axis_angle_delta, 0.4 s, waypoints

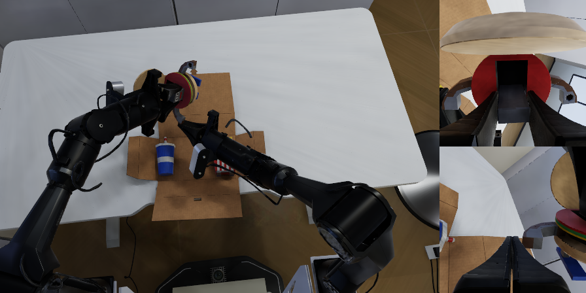R 364 48 137, 63 76 -16, 53 -27 80, 0. L 396 61 230, 59 -57 -57, 52 -27 81, 28. Camera 31 -22 854, 36 -2 -93, -7 -100 -1

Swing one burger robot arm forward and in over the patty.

right position: 0.1 -2.2 3.1; rotation: 0.69 -0.72 -0.10 0.4
left position: 0.0 0.0 0.0; gripper: 0.0
